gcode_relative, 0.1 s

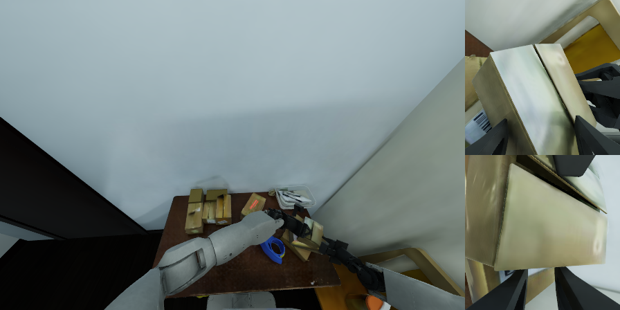R 356 -400 156, 75 20 -63, 65 -39 65, 24. L 396 -318 182, -8 -86 -50, -70 -31 64, 57. Base. Camera 156 61 932, 74 0 -67, 0 -100 0

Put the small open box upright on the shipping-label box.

T1 G91 G1 X0.0 Y-0.9 Z0.3 A0.1 B-0.2 C-0.2 S23.7
T2 G91 G1 X1.6 Y2.1 Z-0.3 A0.0 B0.0 C0.0 S55.9
